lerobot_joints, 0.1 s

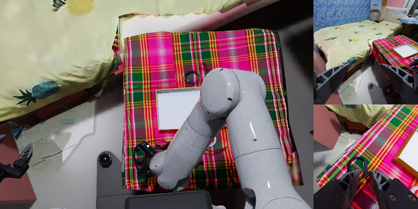R joints -5 -95 -60 -113 132 -25 -45, 220 30 37, 32 25 -91, 63 -78 1, 25. L joints 133 -73 -149 -120 -13 28 -69, 256 403 261, 75 -33 -57, -38 -92 3, 79. Camera 86 14 1169, 27 -2 -96, -8 -100 0
{"right_j1.pos": -5.2, "right_j2.pos": -95.1, "right_j3.pos": -60.3, "right_j4.pos": -112.8, "right_j5.pos": 131.9, "right_j6.pos": -24.7, "right_j7.pos": -45.4, "right_grip.pos": 32, "left_j1.pos": 132.7, "left_j2.pos": -72.8, "left_j3.pos": -148.8, "left_j4.pos": -120.2, "left_j5.pos": -13.3, "left_j6.pos": 28.3, "left_j7.pos": -69.1, "left_grip.pos": 100}

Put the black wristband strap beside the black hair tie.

{"right_j1.pos": -6.9, "right_j2.pos": -95.6, "right_j3.pos": -60.7, "right_j4.pos": -110.0, "right_j5.pos": 131.7, "right_j6.pos": -24.1, "right_j7.pos": -44.3, "right_grip.pos": 33, "left_j1.pos": 132.7, "left_j2.pos": -72.8, "left_j3.pos": -148.8, "left_j4.pos": -120.2, "left_j5.pos": -13.3, "left_j6.pos": 28.3, "left_j7.pos": -69.1, "left_grip.pos": 100}
